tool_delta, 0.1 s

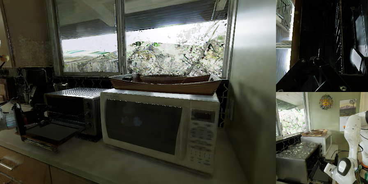R -507 271 785, 84 -3 54, 1 100 3, 55. Camera 428, 0 19 98, 100 2 0

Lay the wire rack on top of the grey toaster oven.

R506510515497500498501
